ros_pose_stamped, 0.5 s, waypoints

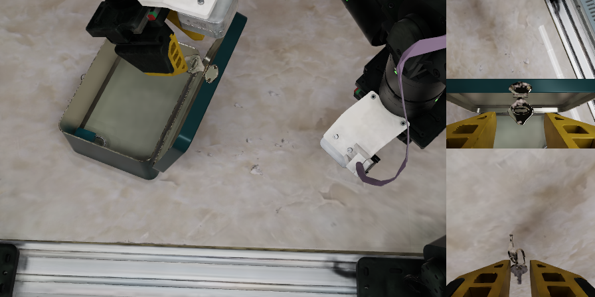R 184 -240 103, 14 -15 -98, 71 70 -1, 12. L 199 1 213, -19 -48 -85, -94 34 2, 34. Camera -104 -49 709, 37 1 -93, 4 -100 0
right_pose: {position: {x: 0.1840, y: -0.2402, z: 0.1027}, orientation: {x: 0.384, y: 0.917, z: -0.044, w: 0.096}}
right_gripper: {position: 0.0122}
left_pose: {position: {x: 0.1995, y: 0.0009, z: 0.2133}, orientation: {x: 0.555, y: -0.787, z: 0.147, w: 0.227}}
left_gripper: {position: 0.0341}

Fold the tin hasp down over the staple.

right_pose: {position: {x: 0.1840, y: -0.2402, z: 0.1027}, orientation: {x: 0.383, y: 0.918, z: -0.043, w: 0.096}}
right_gripper: {position: 0.0000}
left_pose: {position: {x: 0.1979, y: -0.0002, z: 0.2013}, orientation: {x: 0.558, y: -0.785, z: 0.149, w: 0.223}}
left_gripper: {position: 0.0340}
